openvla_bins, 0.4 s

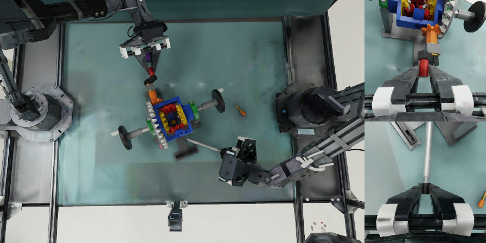R 145 106 735, -46 -21 87, 25 -96 -10, 13. L -105 -168 721, 15 87 47, -89 33 -32, 13. Camera 797, 2 -16 -99

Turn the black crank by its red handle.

141 140 131 110 118 184 0 128 128 128 128 128 128 35
